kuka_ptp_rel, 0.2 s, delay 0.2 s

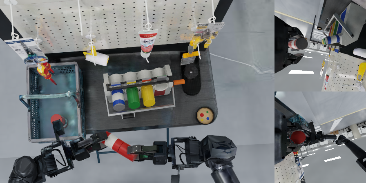R joints -18 -23 28 -74 41 -68 18, 372 24 268, 4 100 -4, 30 3 95, 44. L joints -17 43 -33 -77 133 57 -13, 424 108 259, 33 -94 1, 19 7 98, 63. Camera 280 4 1603, 22 -1 -97, -4 -100 0

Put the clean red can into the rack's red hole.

R: PTP_REL {A1 0.99, A2 -0.51, A3 -0.52, A4 -1.55, A5 -0.33, A6 1.27, A7 0.75}
R: GRIP(0.0)
L: PTP_REL {A1 1.60, A2 2.67, A3 1.30, A4 -0.37, A5 -1.46, A6 1.26, A7 -3.33}
L: GRIP(63.7)
